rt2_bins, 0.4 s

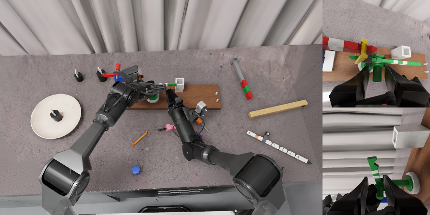R 426 -34 118, 95 32 2, 1 3 -100, 28. L 443 39 123, 54 -29 -79, -1 -94 35, 27. Camera 2 9 852, 45 -1 -89, -3 -100 0

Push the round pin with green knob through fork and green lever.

0 117 125 141 128 129 128 183 122 129 133 129 129 126 183
